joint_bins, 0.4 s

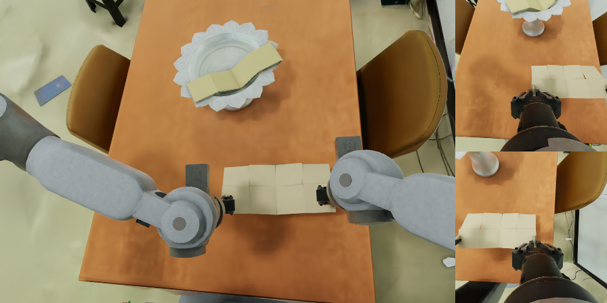R joints 58 28 -127 125 141 -24 43, 330 -288 111, 14 1 -99, 6 -100 0, 9. L joints -17 -74 81 -119 -153 -26 -79, 315 -23 111, 31 2 -95, 7 -100 0, 9. Camera 159 -186 849, 36 20 -91, 8 -98 -18

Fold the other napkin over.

128 128 128 128 128 128 128 0 128 128 128 128 128 128 128 0
